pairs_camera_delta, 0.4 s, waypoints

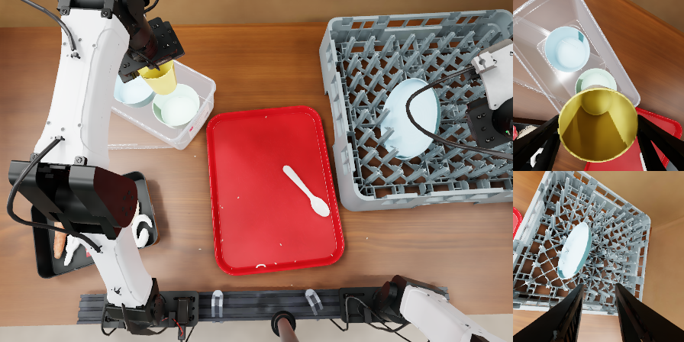R 369 -106 526, 17 -35 92, 87 -39 -31, 35. L -204 -215 644, -9 -1 100, 89 -46 7, 76. Camera 789, 0 -30 -95

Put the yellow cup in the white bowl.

R: position x=+0 y=+0 z=+0 rotation rx=-0.1 ry=+0.1 rz=+0.4 grip=+1 | L: position x=-1 y=+2 z=+30 rotation rx=-2.9 ry=+0.0 rz=+0.2 grip=-5
